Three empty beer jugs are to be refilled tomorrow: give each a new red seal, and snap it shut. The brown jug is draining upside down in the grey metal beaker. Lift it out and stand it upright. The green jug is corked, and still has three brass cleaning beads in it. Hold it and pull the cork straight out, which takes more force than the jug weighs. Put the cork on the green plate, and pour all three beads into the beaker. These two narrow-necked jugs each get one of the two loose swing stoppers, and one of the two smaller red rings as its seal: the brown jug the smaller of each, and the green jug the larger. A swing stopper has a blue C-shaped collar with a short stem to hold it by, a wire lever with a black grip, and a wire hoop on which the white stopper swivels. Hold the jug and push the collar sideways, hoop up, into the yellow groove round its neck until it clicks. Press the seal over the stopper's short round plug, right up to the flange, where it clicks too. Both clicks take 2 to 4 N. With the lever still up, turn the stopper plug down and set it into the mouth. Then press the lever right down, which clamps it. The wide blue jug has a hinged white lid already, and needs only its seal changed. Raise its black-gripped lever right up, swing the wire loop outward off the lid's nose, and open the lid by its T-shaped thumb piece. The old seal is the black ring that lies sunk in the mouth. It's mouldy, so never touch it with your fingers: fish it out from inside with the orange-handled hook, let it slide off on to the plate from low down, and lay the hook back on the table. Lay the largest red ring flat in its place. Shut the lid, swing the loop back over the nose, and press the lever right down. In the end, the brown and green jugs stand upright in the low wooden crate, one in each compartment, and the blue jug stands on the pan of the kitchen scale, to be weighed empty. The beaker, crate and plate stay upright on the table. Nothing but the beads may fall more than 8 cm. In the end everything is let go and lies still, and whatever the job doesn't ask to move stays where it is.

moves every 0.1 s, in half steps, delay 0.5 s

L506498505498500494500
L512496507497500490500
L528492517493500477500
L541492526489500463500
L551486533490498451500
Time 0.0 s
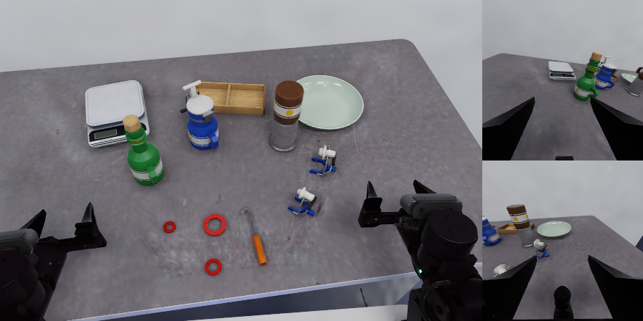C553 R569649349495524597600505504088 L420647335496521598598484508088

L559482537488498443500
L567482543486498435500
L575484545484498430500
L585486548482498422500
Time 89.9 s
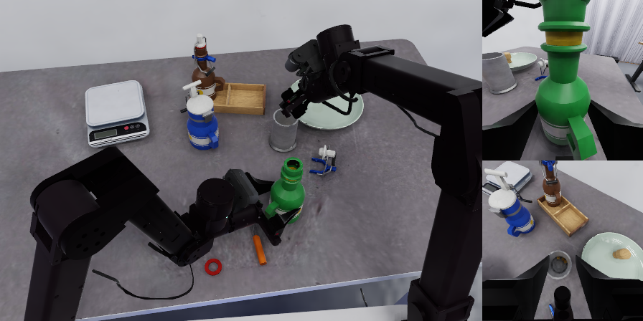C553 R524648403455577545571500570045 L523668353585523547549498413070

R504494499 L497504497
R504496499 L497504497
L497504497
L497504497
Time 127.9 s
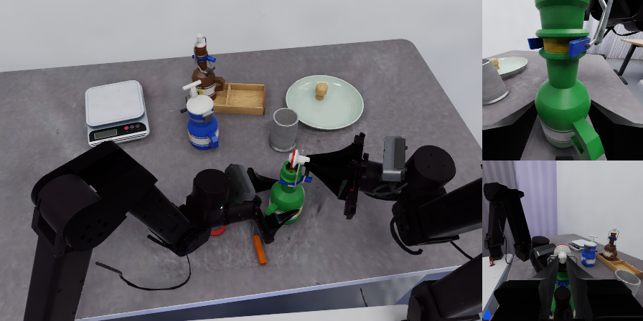C553 R527633350404494528528500596014 L523667353591522535536501407070

L498508501
L498508501
L498506501
L498504501
L498504501
L498504501
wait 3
R498498501499500498500
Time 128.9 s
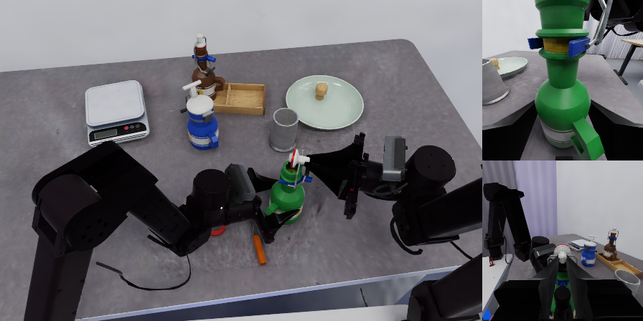C553 R527633350404494528528500596014 L524667353591522535536501407070

R498498501499500496500
R499498502497500490500
R499496502497500488500
R498498501496500485500
R498496501497498484500
R498496501497498482500
R498496499497500482500
R499496498496500480500
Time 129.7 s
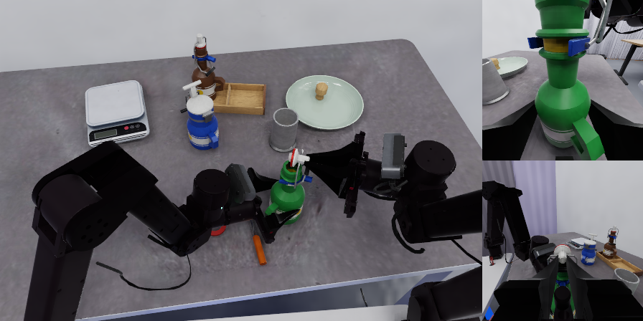C553 R527632350404499529529501596014 L524667353591522535536500407070

R499496498496500478500
R498496499495498474500
R498496499496498470500
R499496496494500466500
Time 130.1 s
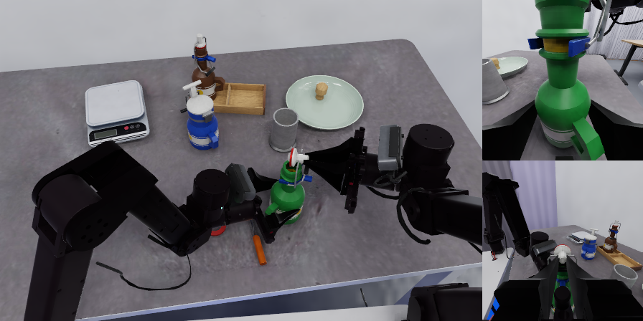C553 R526632351405510528528502596014 L524667353591522535536500407070

R499496496494500464500
R499496496491500463500
R499496496491498463500
R499496496491498463500
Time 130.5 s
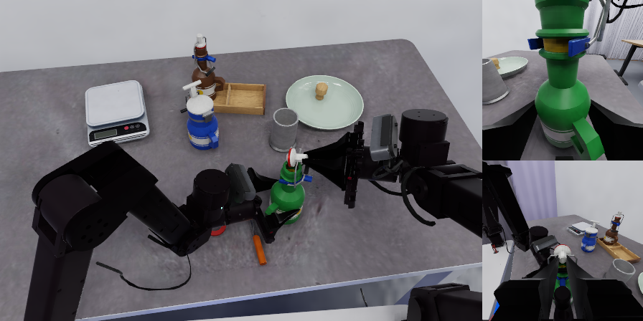C553 R526632351407526526528502596014 L524667353591522535536500407070

R499496496491498461500
R501496496489500462500
R501496496489500462500
R501496496489500463500
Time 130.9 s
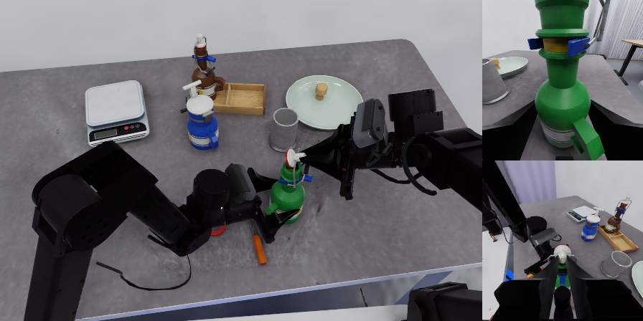C553 R525631351416548524528501596014 L524667353591522535536500407070

R501496496489500463500
R501496496489500463500
R501498496489500462500
R503498495487500462500
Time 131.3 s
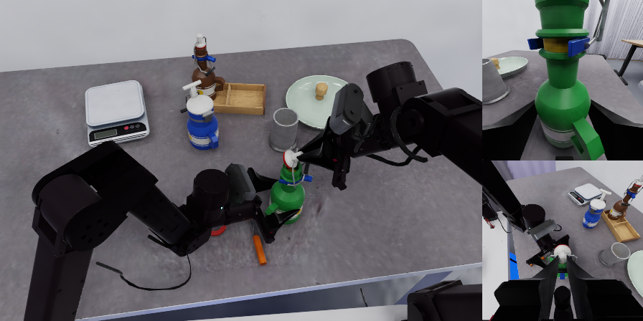C553 R524630351430569519528501596014 L524667353591522535536500407070

R503498495487502462500
R504498493487502462500
R504498493487502462500
R506498492487502462500
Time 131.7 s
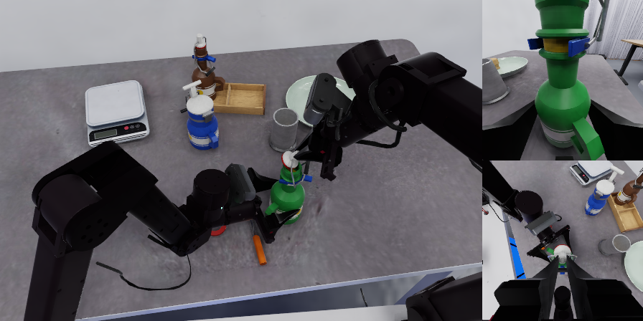C553 R523630352449585514527501596014 L524667353591522535536500407070

R506498492487502462500
R508498491488500466500
R508498491490500472500
R512496490493500483500
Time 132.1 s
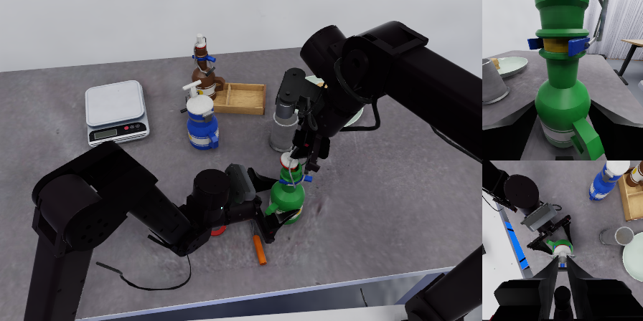C553 R521630352470595507528502596014 L524667353591522535536501407070

R512496490496500493500
R512496492
R510496493
R510496493
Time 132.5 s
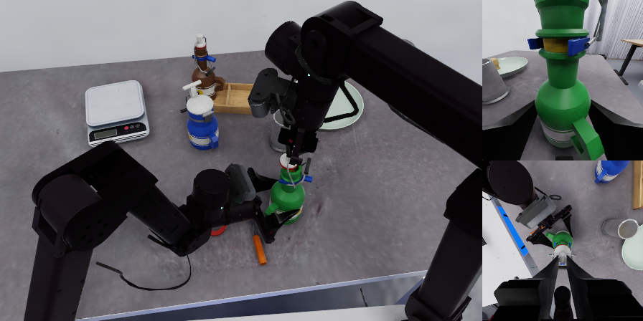C553 R520630352488599502528502596014 L524667353591522535536501407070

R510496493
R509496493
R507498494
R503498495
R501498496
hold
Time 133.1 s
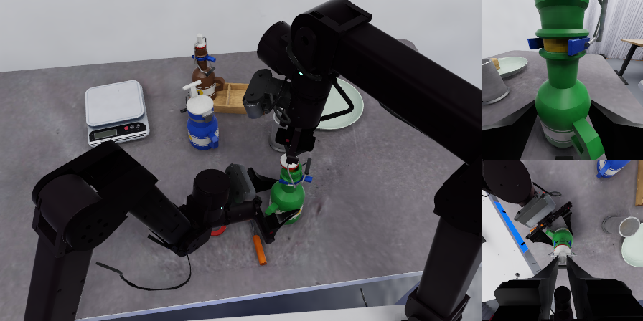C553 R521630352492600501528502596014 L524667353591522535536501407070

hold
hold
hold
hold
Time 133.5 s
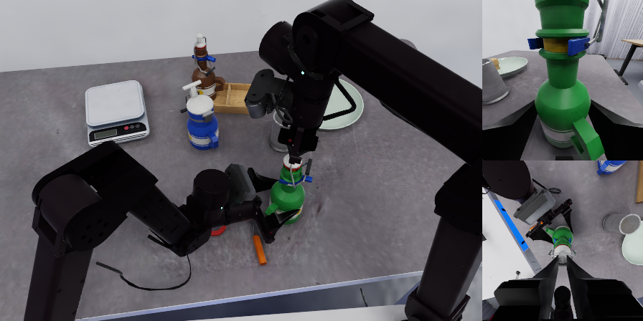C553 R522629352493600500528502596014 L524667353591522535536501407070

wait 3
R498504499500500500500
R498508499
R498512501
R498516501
R498518501
R498518501
R500514500
R500510500
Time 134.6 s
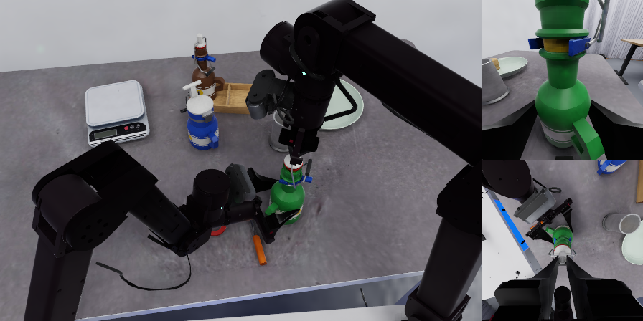C553 R522630352493600501528501596014 L524667353591522535536501407070

R502508499497502497540
R502508499497502497540
R501508504501502496528
R501506510503502497508
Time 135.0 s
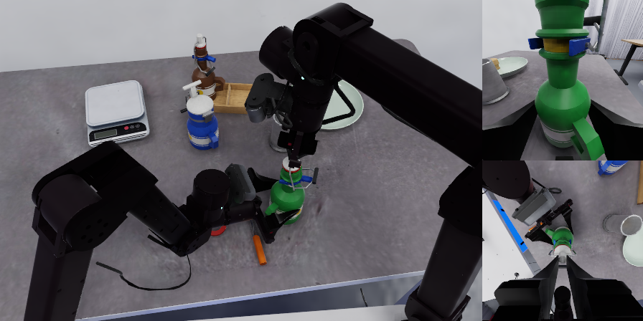C553 R521631352493600501528501596014 L524667353591522535536501407070

R503506510
R504504507
R504502505
hold
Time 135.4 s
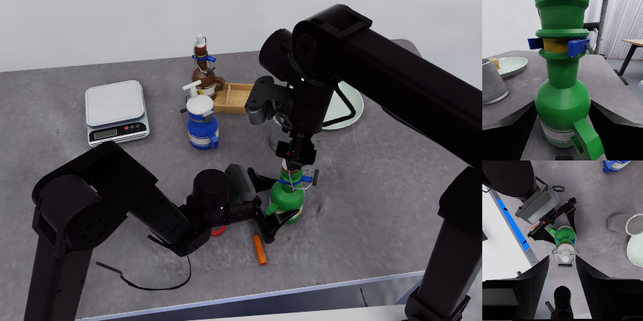C553 R521632350493600498528504596052 L524667353591522535536501407070

hold
R500494500
R502486499
R515494496504500513500
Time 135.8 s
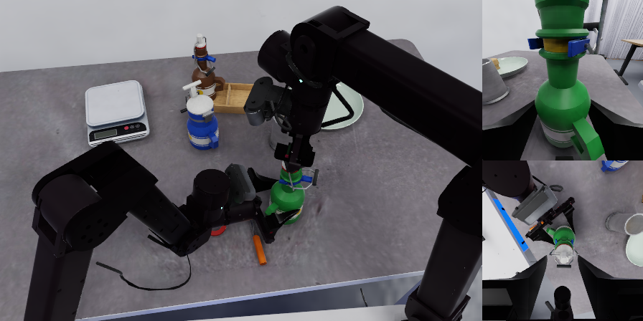C553 R522632351494600500528502596053 L524667353591522535536501407070

R529508492507500525500
R533518491512500536500
R527526492517498543500
R529530494518496547500
R531530493520496548500
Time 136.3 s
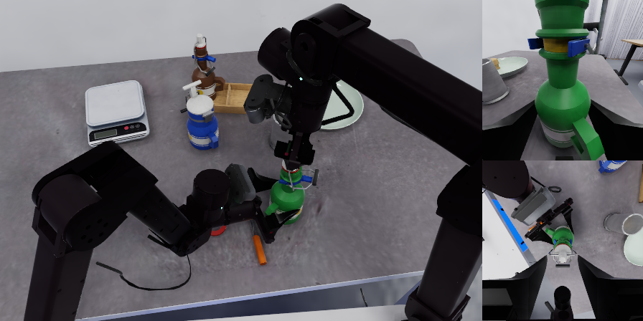C553 R523632351493600500529502596053 L524667353591522535536501407070

R520520496517494539500
R510510499515494529500
R499500502509494518500
R496494499507494510500
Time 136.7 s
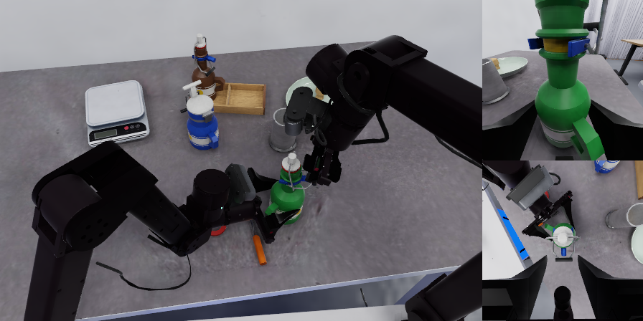C553 R532639348470595507532502595053 L524667353591522535536501407070

R492490500504496505500
R494492500
R496492499
R495492497
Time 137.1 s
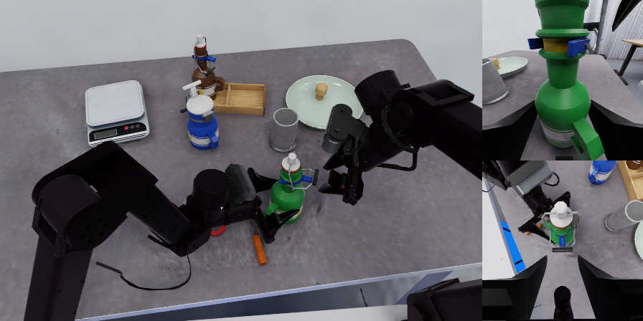C553 R537643347454588514531501595053 L524667353591522535536501407070

R495494497
R498496499
hold
hold
hold
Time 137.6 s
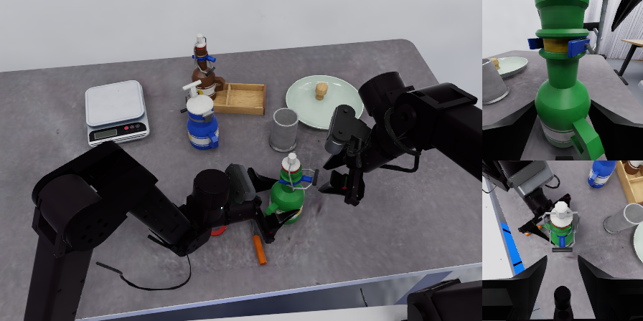C553 R536643347453587514530501595053 L524667353591522535536500407070

hold
hold
R494498502
R489498505500498500500
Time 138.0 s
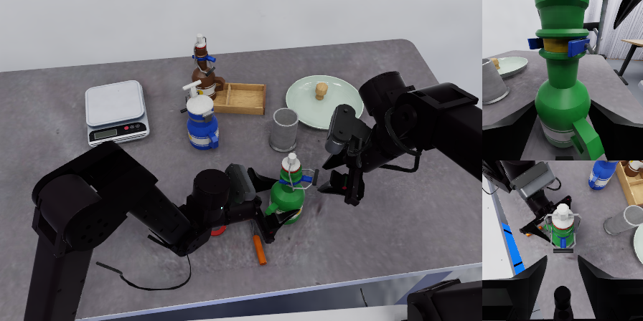C553 R536642347452586514529501596053 L524667353591522535536500407070

R485502506
R485508506
R490510507
R494512508
R497510505501502498494
R501510502499502498494
R503508503499502498488
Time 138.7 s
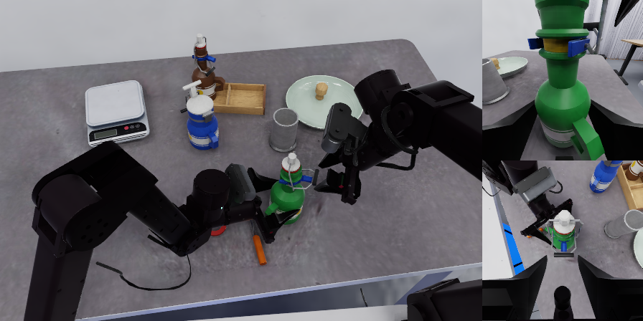C553 R533642348451586513528501596053 L524667353591522535536500407070

R505508503499502498488
R504508501499502498488
R502508501499502498488
R502506501499502498488
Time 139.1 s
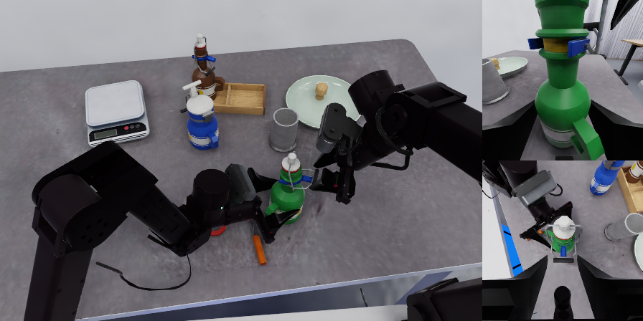C553 R532643348451586514527500596049 L524667353591522535536500407070

R502504501499502498488
R502504501499500498494
R502504501499500498494
R502510501499500498494
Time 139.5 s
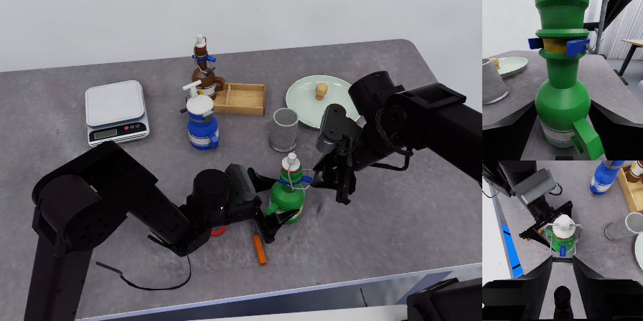C553 R532643348451586514528500596034 L524667353591522535536500407070

R504516501499500498504
R502524501501500502500
R500526500503500503500
R498524501503500510500
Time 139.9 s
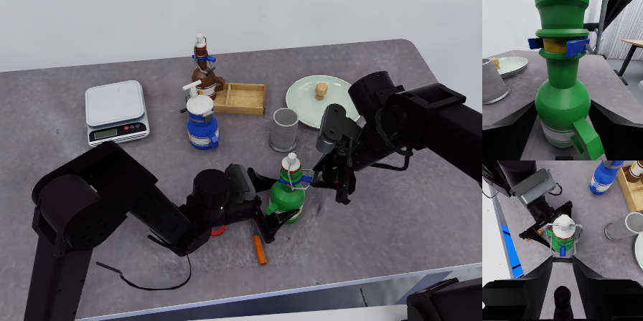C553 R532643348451586514528500596034 L524667353591522535536500407070

R496522499504500513500
R492522500505498517500
R490522501505498517500
R487522504505498517500
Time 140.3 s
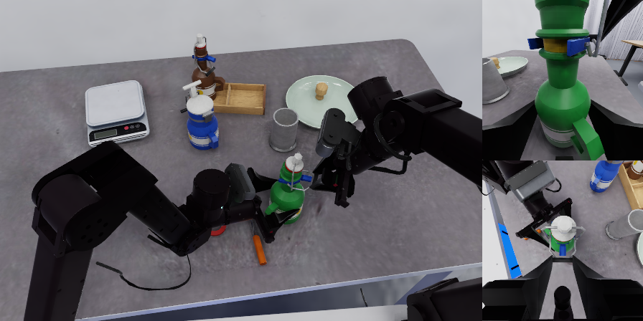C553 R532647349450585515528500596034 L524667353591522535536500407070

R485522504507498517500
R483520505504500515500
R480518504504500513500
R480514504503500512500
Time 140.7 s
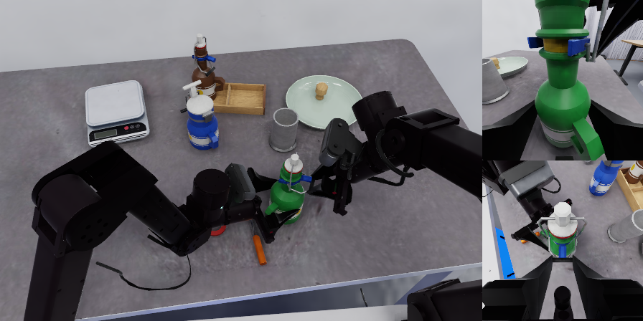C553 R531651349441579517529500596034 L523667353591522535536500407070

R481514506502500508500
R488508503
R494506500 L505500496
R496508495498498499518 L508500491
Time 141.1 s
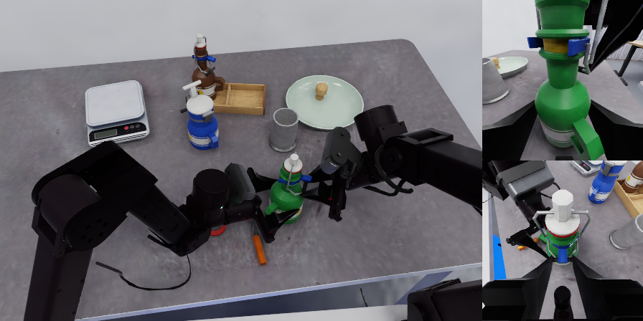C553 R528655350433571520529500596034 L523667353591522535536500407070

R496508495498498499518 L508500491
R497502497500498500512 L508500491
R498494501 L508500491
R498494501 L508500491
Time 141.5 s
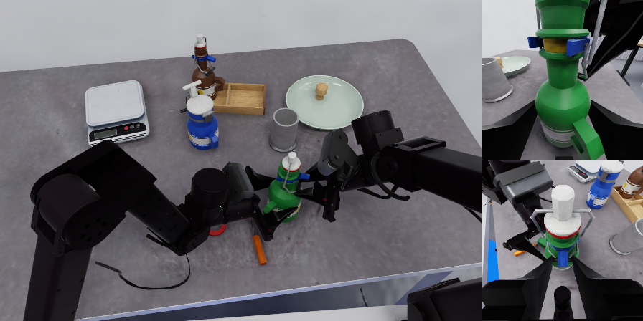C553 R526656351430568522529499596034 L523667354590523537538500408070

R498494501 L508500491
R498496501 L508500491
L508500491
R498496501 L508500491
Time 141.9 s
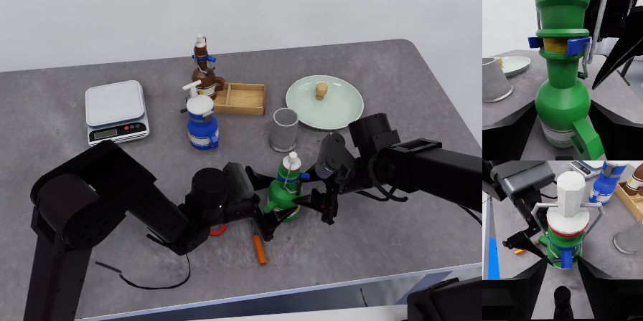C553 R526658350431570520529500596051 L523667354590523537538500408070

R503494497 L507500490
R508490498 L508500491
R517476495500500506524 L508500491
R523464491501500512524 L508500491
R511450495508498527513 L507500490
R497446497511498538500 L507500490
R489446499513498544500 L508500491
R488446501511500545500 L507500490
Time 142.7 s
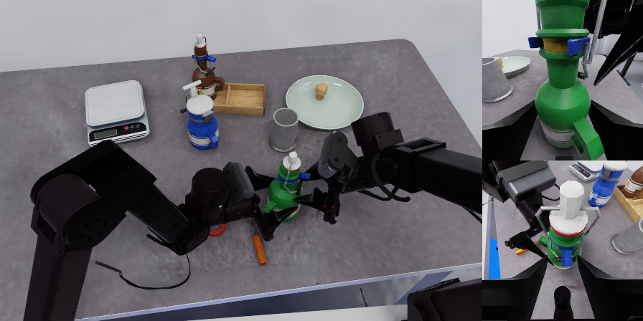C553 R527656350430568521529500596062 L523667354590523537538500408070

R490458503507500533500 L507500490
R495468504505500524500 L508500491
R499484502501500512500 L508500491
R500494500 L507500490
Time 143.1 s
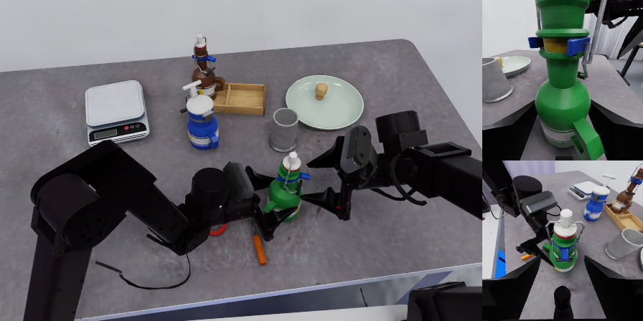C553 R528646350417550525528499596075 L523667354590523537538500408070

L507500490
L507500490
L507500490
L508500491
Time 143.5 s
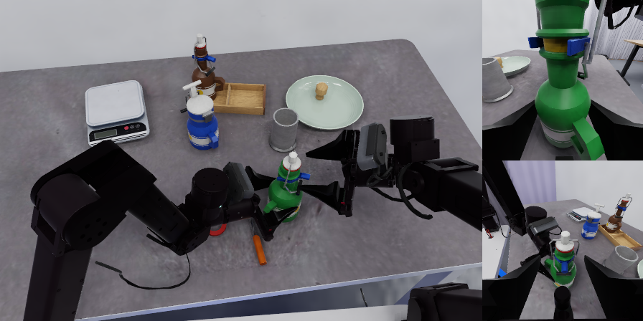C553 R527640350410534527528499596075 L523667354590523537538500408070

L508500491
L507500490
L507500490
L508500491502504499519
L508500491502506499519
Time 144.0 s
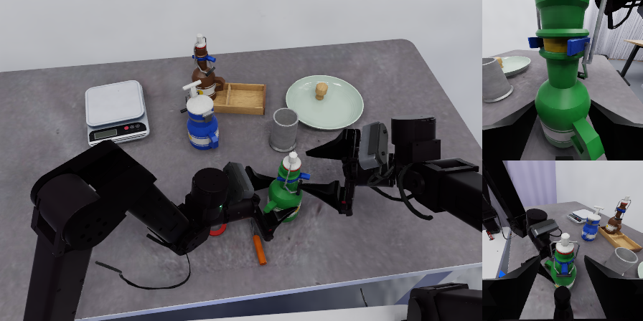C553 R527640350410534526528500596075 L523667354590523537538500408070

L508496491502506499516
L514462498512506490500
L514464498511506488500
L508480498509504493500
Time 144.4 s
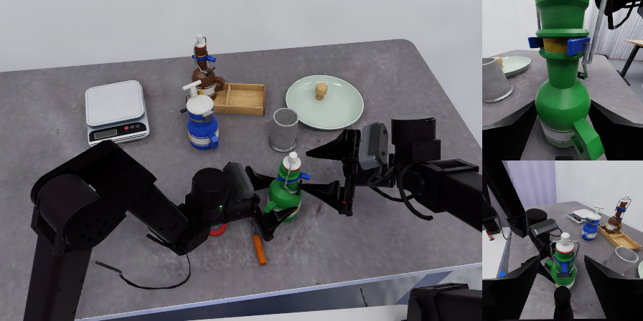C553 R527640350410534527528500596075 L523667354590523537538500408071

L504490499
hold
hold
L493500498
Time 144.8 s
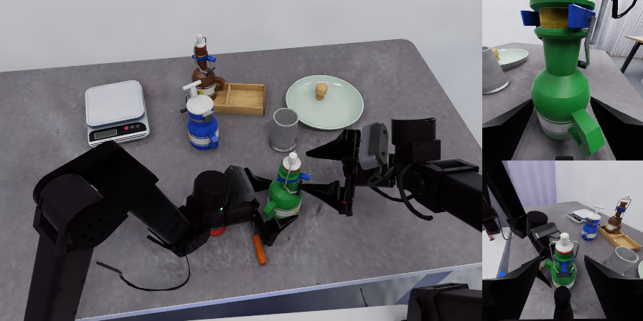C553 R527640350410534527528500596075 L522670353589526536538498407087

L488498495
L470494490
L455492488
L447490484
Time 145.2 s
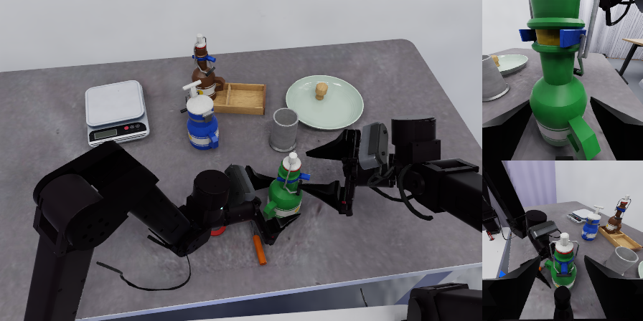C553 R527640350410534527528500596075 L523668353590524536537500407087

L445490483
L455490488
L467492493
R495502504 L484494496
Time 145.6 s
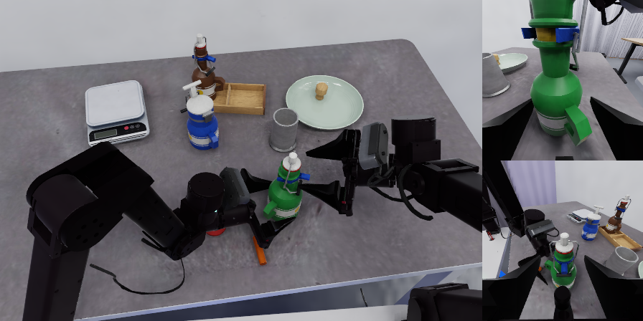C553 R527640350410534527528500596075 L518668350590524535536499407087

R490502507 L494496500
R481506512 L497498503
R473508516 L499498502
R473508516 L499498502
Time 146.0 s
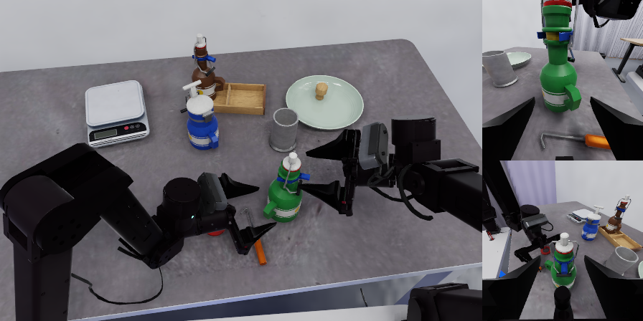C553 R527640350410534527528500596075 L509667347590524535536500407087

R477506513 L497498503
R482504509 L497498503
R486506508
R493504506500502500460
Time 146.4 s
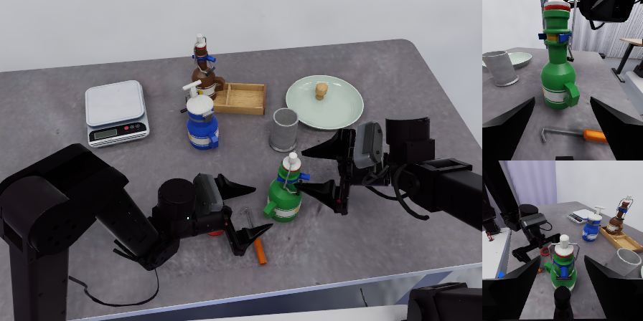C553 R524641351409534526528501596075 L509667347591524535536500407087

R497502503500502500460
R499502502500502500460
R499502502500502500460
R501502502500502500460
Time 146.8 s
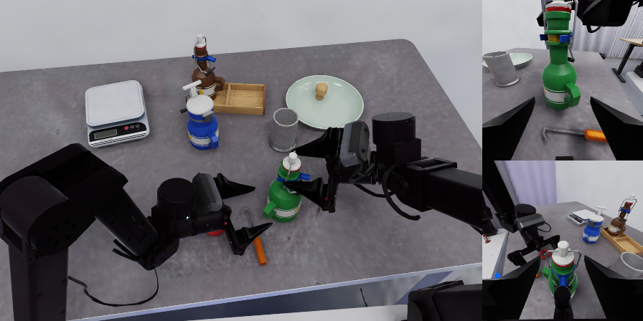C553 R520642353410534526528500596075 L509667347590524535536500407087

R501502502499502498460
R501496502
R501490502
R500472500
